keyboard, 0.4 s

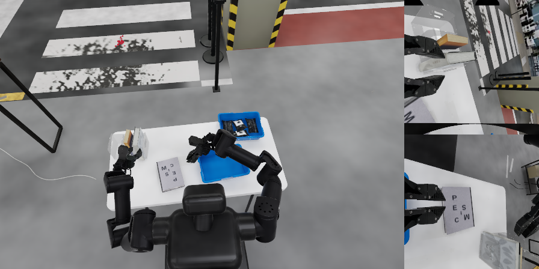R -103 1231 623, -59 80 -15, -18 5 98, 13. L -439 1208 683, 4 58 81, 98 14 -15, 40. Camera 1443, -2 84 55, 100 2 0

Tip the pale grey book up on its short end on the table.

R> a3 f19 s9 i9 x8 L> d20 f22 s31 i1 e9 j8 x13
